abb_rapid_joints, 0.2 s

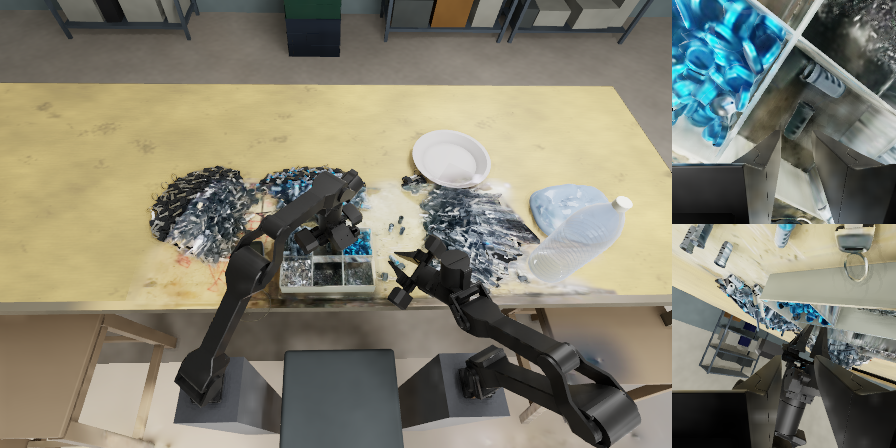R joints 25 62 16 22 -15 150, 274 -134 113, 69 60 -41, -72 59 -36, 23. L joints -37 138 120 -73 -1 108, 372 32 37, 1 3 -100, -57 82 2, 22. Camera -121 38 908, 53 -3 -85, -2 -100 2
T_ROB_R: MoveAbsJ [24.7,62.4,15.6,21.9,-14.5,150.3], vmax, fine, tool0;
T_ROB_R: g_MoveTo 23.4;
T_ROB_L: MoveAbsJ [-37.5,137.6,120.3,-73.3,-1.3,107.9], vmax, fine, tool0;
T_ROB_L: g_MoveTo 21.8;

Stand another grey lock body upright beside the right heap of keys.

T_ROB_R: MoveAbsJ [24.4,62.3,16.7,20.3,-15.1,150.3], vmax, fine, tool0;
T_ROB_R: g_MoveTo 23.7;
T_ROB_L: MoveAbsJ [-38.1,139.7,124.1,-76.2,-3.2,130.5], vmax, fine, tool0;
T_ROB_L: g_MoveTo 22.0;
